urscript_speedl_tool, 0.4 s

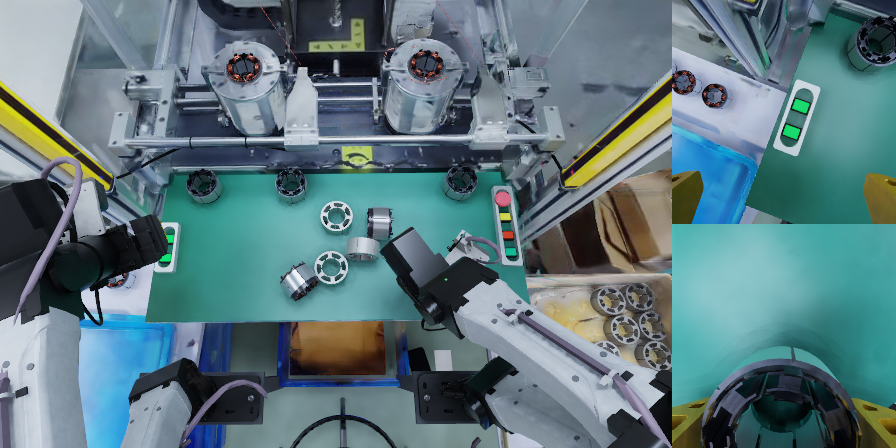R 172 707 131, 23 94 25, 77 -2 -64, 60. L -327 568 173, -16 87 46, 94 -1 35, 85. Camera 944, -1 94 34, 100 1 0

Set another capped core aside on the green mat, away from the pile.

speedl(in_tool([0.000, 0.002, 0.001, 0.02, 0.00, 0.01]), a=5) # right
rq_move(202) # right
speedl(in_tool([0.000, 0.000, 0.000, 0.00, 0.00, 0.00]), a=5) # left
rq_move(20) # left
